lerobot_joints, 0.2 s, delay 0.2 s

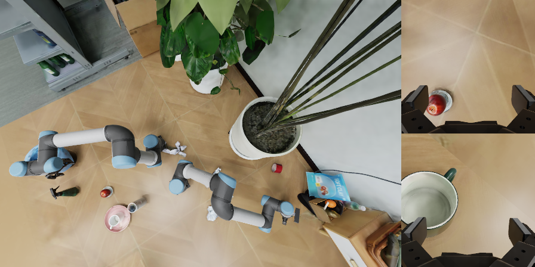R joints -232 -45 70 -144 -103 -4, 592 -831 146, 11 -51 -85, -79 -56 23, 85. L joints -23 -85 82 -87 -90 45, -539 288 365, 1 0 -100, 93 37 1, 85. Camera 222 -190 1437, 12 19 -97, 85 -53 0
{"right_j1.pos": -231.6, "right_j2.pos": -45.4, "right_j3.pos": 70.3, "right_j4.pos": -144.1, "right_j5.pos": -103.2, "right_j6.pos": -4.0, "right_grip.pos": 99, "left_j1.pos": -23.1, "left_j2.pos": -84.8, "left_j3.pos": 82.2, "left_j4.pos": -87.0, "left_j5.pos": -90.1, "left_j6.pos": 45.1, "left_grip.pos": 100}

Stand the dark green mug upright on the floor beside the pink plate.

{"right_j1.pos": -230.7, "right_j2.pos": -44.9, "right_j3.pos": 70.2, "right_j4.pos": -144.7, "right_j5.pos": -102.6, "right_j6.pos": -5.0, "right_grip.pos": 100, "left_j1.pos": -23.1, "left_j2.pos": -84.8, "left_j3.pos": 82.2, "left_j4.pos": -87.0, "left_j5.pos": -90.1, "left_j6.pos": 45.1, "left_grip.pos": 100}
